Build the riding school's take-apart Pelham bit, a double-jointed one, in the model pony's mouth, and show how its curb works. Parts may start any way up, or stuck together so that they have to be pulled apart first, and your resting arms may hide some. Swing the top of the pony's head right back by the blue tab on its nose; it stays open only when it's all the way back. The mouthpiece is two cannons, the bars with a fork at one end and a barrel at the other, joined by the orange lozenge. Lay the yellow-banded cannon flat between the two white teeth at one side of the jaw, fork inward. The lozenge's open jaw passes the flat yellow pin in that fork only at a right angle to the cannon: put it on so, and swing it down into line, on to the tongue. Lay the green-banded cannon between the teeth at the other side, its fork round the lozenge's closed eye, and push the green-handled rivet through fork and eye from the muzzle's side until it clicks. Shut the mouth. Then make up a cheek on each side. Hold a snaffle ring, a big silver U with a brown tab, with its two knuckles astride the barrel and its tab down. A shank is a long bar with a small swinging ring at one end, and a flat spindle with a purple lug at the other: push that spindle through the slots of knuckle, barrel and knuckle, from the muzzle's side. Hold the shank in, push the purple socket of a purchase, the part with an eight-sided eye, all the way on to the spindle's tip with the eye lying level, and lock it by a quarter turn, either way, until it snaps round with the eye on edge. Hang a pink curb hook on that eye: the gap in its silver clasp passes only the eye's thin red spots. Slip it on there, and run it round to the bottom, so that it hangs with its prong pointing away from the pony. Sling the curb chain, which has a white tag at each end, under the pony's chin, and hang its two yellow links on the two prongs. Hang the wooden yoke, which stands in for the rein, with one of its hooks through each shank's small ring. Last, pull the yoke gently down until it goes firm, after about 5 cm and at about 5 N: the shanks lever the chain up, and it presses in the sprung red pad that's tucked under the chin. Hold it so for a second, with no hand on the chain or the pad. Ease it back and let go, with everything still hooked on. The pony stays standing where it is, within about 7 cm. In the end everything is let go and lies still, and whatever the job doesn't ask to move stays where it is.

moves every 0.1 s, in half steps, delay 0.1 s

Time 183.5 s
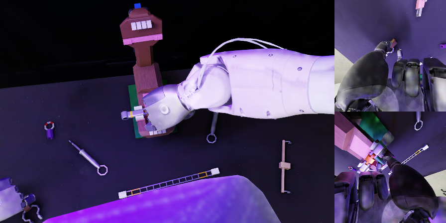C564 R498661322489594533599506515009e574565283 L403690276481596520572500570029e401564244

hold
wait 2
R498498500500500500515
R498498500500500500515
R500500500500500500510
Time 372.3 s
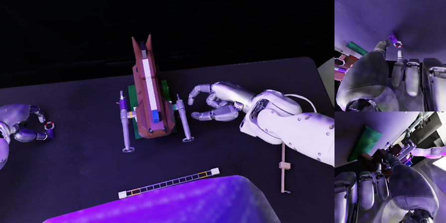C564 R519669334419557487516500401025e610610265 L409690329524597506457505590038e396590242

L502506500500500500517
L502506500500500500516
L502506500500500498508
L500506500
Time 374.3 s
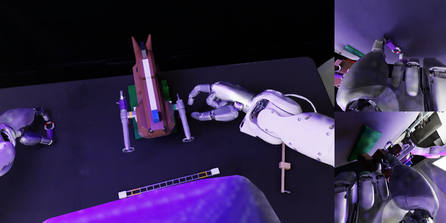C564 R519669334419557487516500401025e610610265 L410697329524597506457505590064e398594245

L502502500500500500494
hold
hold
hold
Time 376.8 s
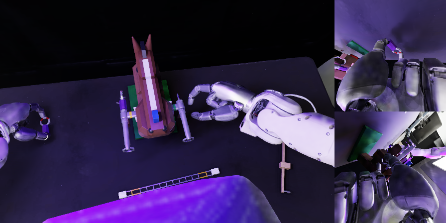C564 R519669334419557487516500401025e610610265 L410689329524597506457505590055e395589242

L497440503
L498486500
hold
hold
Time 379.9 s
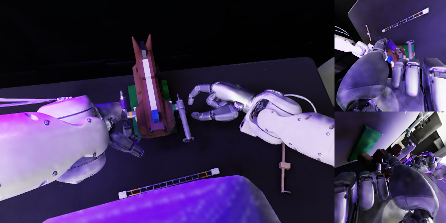C564 R519669334419557487516500401025e611610264 L482643298537589473453543577055e428535245

hold
R506502491490508500500
R514504481477516501500
R514504485481510502500
R513504486482510500500
R514506481475516501500
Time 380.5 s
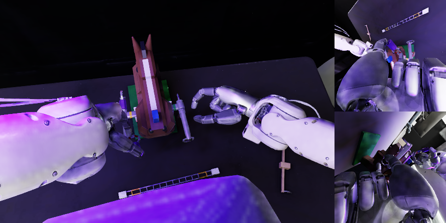C564 R521670331418555486509489401025e613609262 L482643298537589473453543577055e428535245

R511506486484510501500
R513506486484510501500
R516506481475516503500
R511506486481510502500
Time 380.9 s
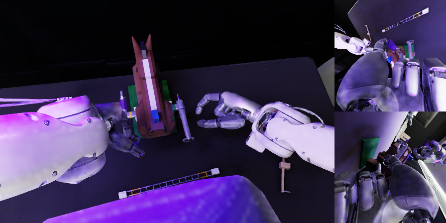C564 R525671327416552486498471404025e617608259 L482643298537589473453543577055e428535245

R511504486482510500506
R516506481475516501506
R513504486484510501500
R511504486482510500500
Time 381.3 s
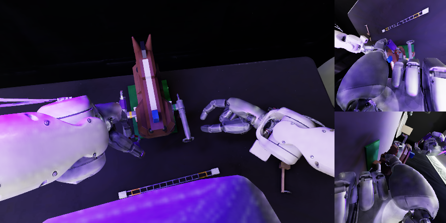C564 R527672324414549486490458410030e619606256 L482643298537589473453543577055e428535245

R515506479475514503500
R512504484483510502500
R510502484482510500500
R509502477475514501500
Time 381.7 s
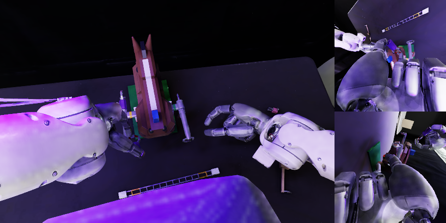C564 R530673321412546486484446418030e621605253 L482643298537589473453543577055e428535245

R508502483484510501500
R506502483484510501500
R505500477477512501500
R505500479481510502500
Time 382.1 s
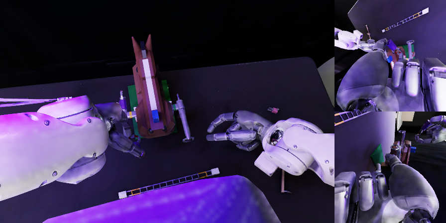C564 R531673316411543487478433429030e623604251 L482643298537589473453543577055e428535245

R501498478483510502500
R497496475481510502500
R497496475482508500500
R498496479485506501500
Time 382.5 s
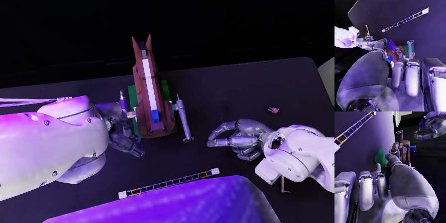C564 R531672311409540488474423442030e625603248 L482643298537589473453543577055e428535245

R496494483487506501500
R492492480485508503500
R491490477483508502500
R493492478485506501500
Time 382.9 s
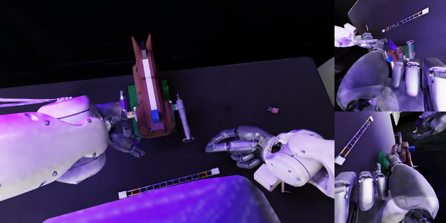C564 R529671305408536488473415454030e626602247 L482643298537589473453543577055e428535245

R480482479479508504500
R468474477468512505500
R459466483468510505500
R453460490468510507500
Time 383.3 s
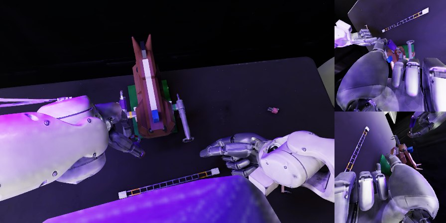C564 R525667301406532488472408471030e626601247 L482643298537589473453543577055e428535245

R446456492468510507500e479484540
R444454496468508507500e475480548
R445452500470508508500
R445454498468508507500
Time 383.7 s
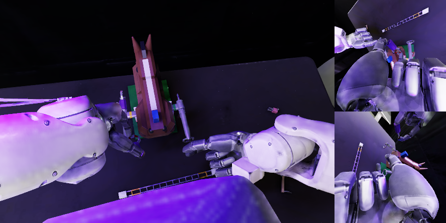C564 R513656299403522488478403500030e621598256 L482643298537589473453543577055e428535245

R445454498468508507500
R445454500470510506500
R443456498468510505500
R443454498468508507500
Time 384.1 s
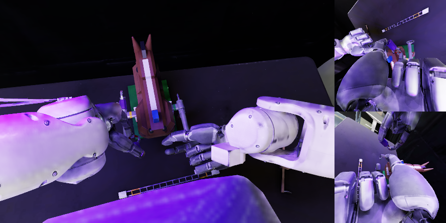C564 R501646298401514491484405526030e614593265 L482643298537589473453543577055e428535245

R470474498483504504500
R494496499
hold
hold
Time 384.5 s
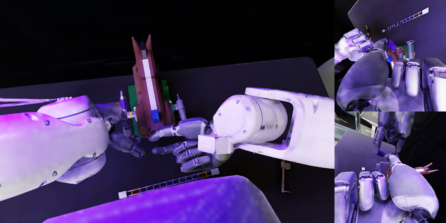C564 R495641298401510492487408537030e610591270 L482643298537589473453543577055e428535245

R492502498
R484502499
R482502498
R484502499e480472516
R486502497498498498500e480464518
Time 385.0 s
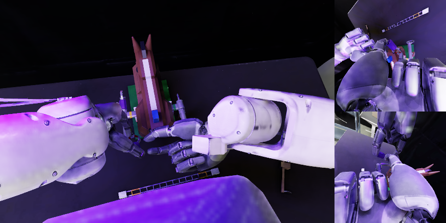C564 R492642298401511493487408537030e608591271 L482643298537589473453543577055e428535245

R486500499
R488500497
R490502498
R490502500e486476509
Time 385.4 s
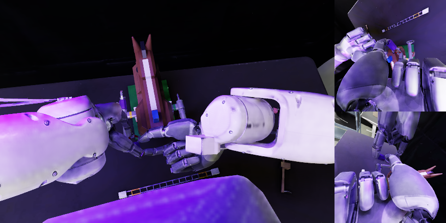C564 R490642298401511492486408537030e605587274 L482643298537589473453543577055e428535245

R492502500e484470509
R492498500
R492500498
R492500498
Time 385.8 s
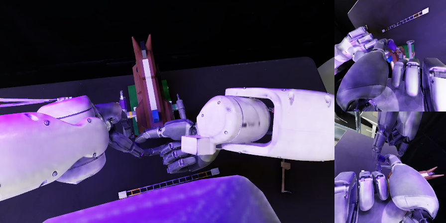C564 R488642297401512492486408537030e603583275 L482643298537589473453543577055e428535245

R494502499e489480506
R494502499500500500494e486476507
R492500498502500500494
R492500498
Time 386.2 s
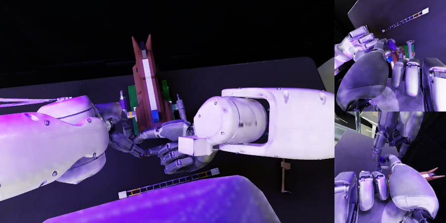C564 R487642297401512492486408537028e600581277 L482643298537589473453543577055e428535245

R492500498
R492502498
R494502499e484482507
R496500499e485476505
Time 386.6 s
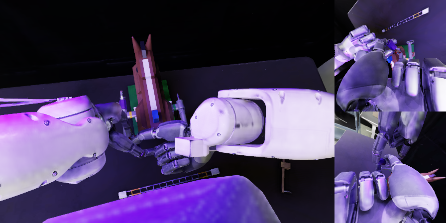C564 R485643297401511492487408537026e599580277 L482643298537589473453543577055e428535245

R496498501
hold
hold
hold
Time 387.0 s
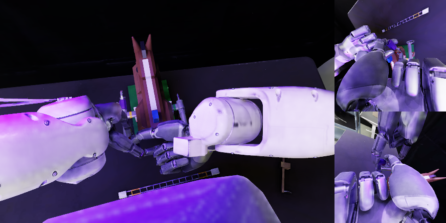C564 R485643297401512492486408537026e598578278 L482643298537589473453543577055e428535245

R500500498500500500483
R500500498500500500483
R500500500500500500494
R500500500500500500494
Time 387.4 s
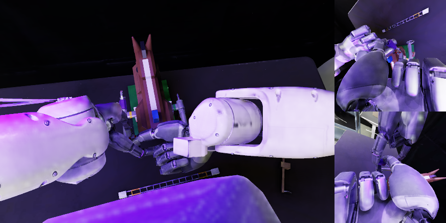C564 R485643297401512492486408537016e597578278 L482643298537589473453543577055e428535245

R500500500500500500494
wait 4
L500500500500500500517
L500500500500500500517
L500500500500500500510
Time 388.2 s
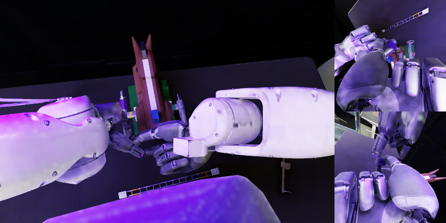C564 R485643297401512492486408537016e597578278 L482643298536589473453543577057e428535245

hold
hold
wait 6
L490472508
L478446518
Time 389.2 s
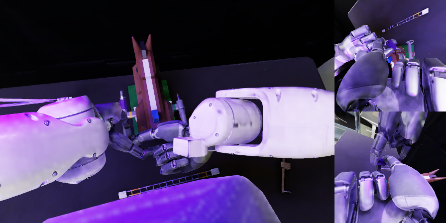C564 R485643297401512492486408537016e597578278 L482643298536589473453543577067e428535245

L482458515500500500487
L490478506500500500487
L493486503500498500480e508488490
L495486503500498500486e510488490
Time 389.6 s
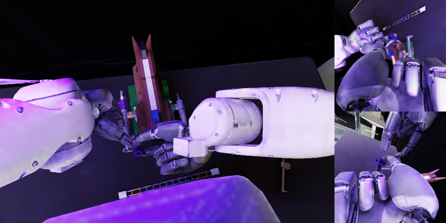C564 R485643297401512492486408537016e597578278 L479634301536589472453543577051e426532240

L495488503500500500480
L495488503500500500485
L497492503
hold
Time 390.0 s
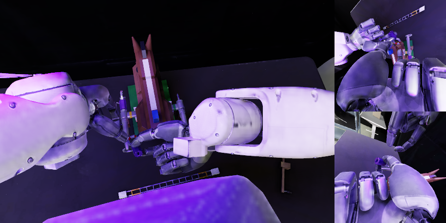C564 R485643297401512492486408537016e598578278 L478632302536589473453543577025e427531238

hold
hold
R509496504500498498490
R521490509503498497490
R522486511505500497490
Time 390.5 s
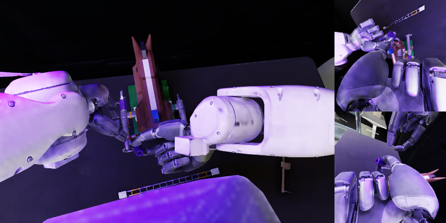C564 R486642298401513491485408536016e598577277 L478632302536589473453543577025e427531238

R523486509
R525488509505500497490e506470489
R522488511505500495490e503464488
R520486511505500497490
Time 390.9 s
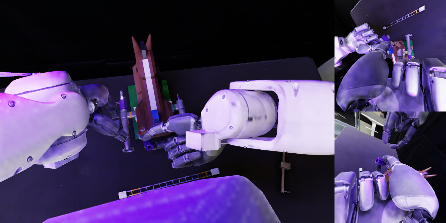C564 R491639300402515492483407533016e601572275 L478632302536589473453543577025e427531238

R521488509502498498490
R520490511503500497490
R522492513505500497490e502472490
R523492515505500497490e498468489
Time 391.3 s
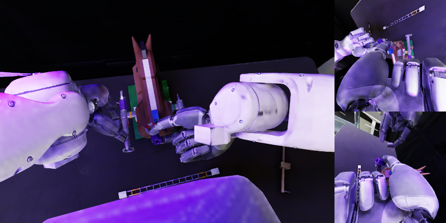C564 R495637302402517492481407531016e603569273 L478632302536589473453543577025e427531238

R521490515505500497490
R520490512504500499490
R521490515504500499490
R521492515505500497490e496470489
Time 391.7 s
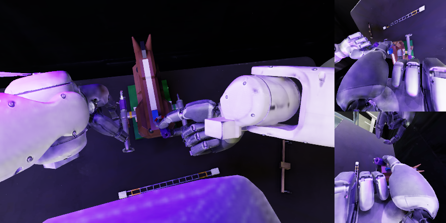C564 R500635305402520492479406528016e604565270 L478632302536589473453543577025e427531238

R518492512e490466490
R513498517504500499490
R511504523
R511506523504502501490
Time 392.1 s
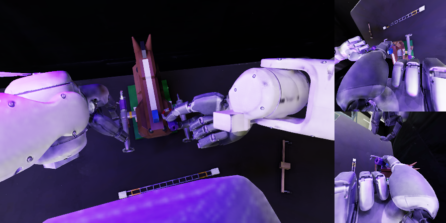C564 R504634309402521493478406525016e603560269 L478632302536589473453543577025e427531238

R509508523e485484501
R511506525504502501490e481480504
R511504523
R509506523502502500490
